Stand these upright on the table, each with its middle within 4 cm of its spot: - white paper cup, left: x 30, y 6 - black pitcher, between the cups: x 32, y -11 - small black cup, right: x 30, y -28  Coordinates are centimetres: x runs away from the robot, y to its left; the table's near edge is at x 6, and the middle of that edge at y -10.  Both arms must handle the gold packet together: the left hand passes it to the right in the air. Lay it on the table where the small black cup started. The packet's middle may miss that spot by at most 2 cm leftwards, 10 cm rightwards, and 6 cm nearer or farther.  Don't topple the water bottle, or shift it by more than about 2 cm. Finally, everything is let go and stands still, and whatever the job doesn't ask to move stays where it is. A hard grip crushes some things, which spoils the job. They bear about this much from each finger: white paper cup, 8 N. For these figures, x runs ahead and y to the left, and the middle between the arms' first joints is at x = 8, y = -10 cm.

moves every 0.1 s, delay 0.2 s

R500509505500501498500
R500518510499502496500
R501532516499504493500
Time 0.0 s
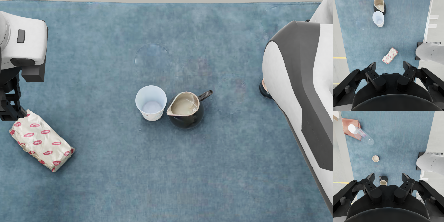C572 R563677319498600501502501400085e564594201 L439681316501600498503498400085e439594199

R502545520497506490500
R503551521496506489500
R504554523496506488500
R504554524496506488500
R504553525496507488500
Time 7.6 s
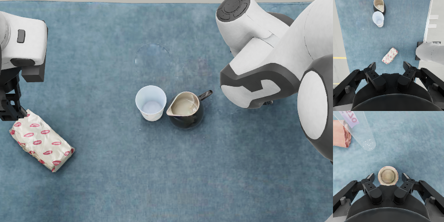C572 R570749347542590490476500403083e564600282 L439681316501600498503498400085e439594199

R501494500500500500460
R500492499499500500460
R501492498499500500460
R500486498499500500460
R500479498
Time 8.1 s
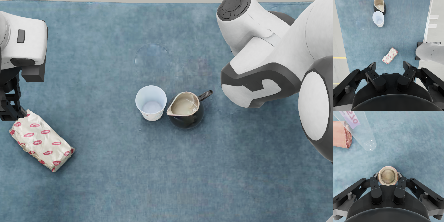C572 R570748347542590490476501403054e564600282 L439681316501600498503498400085e439594199

R500472497
R500466495
R500472494
R500480493
R499489492
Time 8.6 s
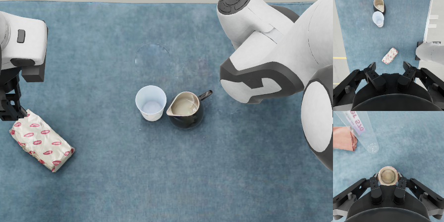C572 R571741349543590491476502403054e564598278 L439681316501600498503498400085e439594199

R498496492497500501490
R498498492497500501490
R498498495
R499497497
R499496499
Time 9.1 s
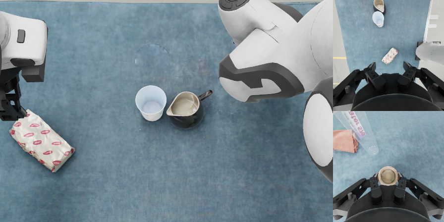C572 R571739347543590490476501403054e564596275 L439681316501600498503498400085e439594199

R500497500
hold
hold
hold
hold
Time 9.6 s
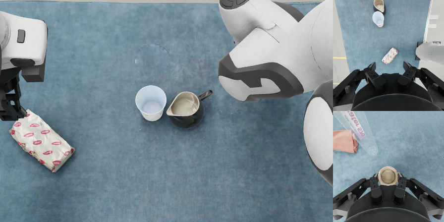C572 R570738347543590490476500403054e563595274 L439681316501600498503498400085e439594199

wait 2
R495501491500501500490 L506506502500501497500
R491501482500503500490 L511511504499502493500
R485500469500505500490 L519520508498504488500
R481499460501506500490 L526527511498505484500
R480497457501507499490 L528532513497506484500
R480496455502507499490 L530535514497506483500
R480496455502508499490 L531535515496506483500
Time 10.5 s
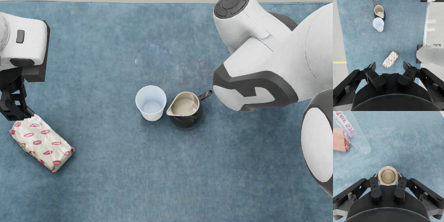C572 R566739337541590486473498404054e562594271 L443685317512599497499497400085e437593203

R480496455503508499490 L531535515496506482500
R480496455503508499490 L531534515496506482500
R480496455503508500490 L530534516497506482500
R479496455503508500490 L530533517497506483500
R486497469503506500490 L521525515498505488500
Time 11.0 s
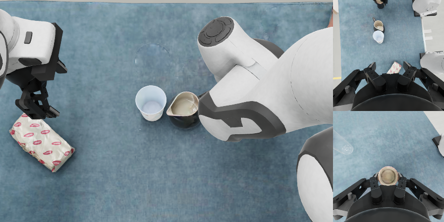C572 R557739318541589481464497407054e559590261 L455697321535593492491495401085e433589216

R486497470504506500490 L521524515498505488500
R484498468504507500490 L523525517498505487500
R480498463504508500490 L527527518498505485500
R478506461504507500490 L529533519497506484500
R479513461504507500490 L530537521497506483500
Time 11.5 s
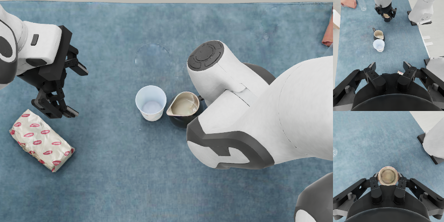C572 R552739305539589478458497409054e557588254 L462703323549586488485495401085e433587230

R482516467504506500490 L528536520497506484500
R487522478503505500490 L529538520496507483500
R491525489503504500490 L530537520496507482500
R493524497502503501490 L527533518496507484500
R494521501 L524531518497506486500
